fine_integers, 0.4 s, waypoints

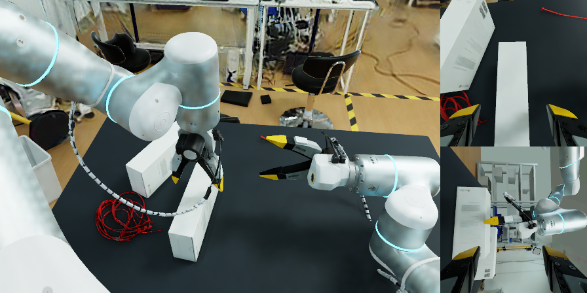R 776 -2 206, -11 99 4, 2 -4 100, 109. L 733 162 124, 11 0 -99, -9 -100 -1, 109. Camera 164 22 792, 73 11 -67, 14 -99 0
77568,-182,20628,940,-21129,-21964,10922,73285,16199,12364,-31273,1346,-1727,10927

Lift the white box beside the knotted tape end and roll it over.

77559,-175,20620,930,-21128,-21971,11050,87025,23633,15217,-31276,5078,-4095,10970
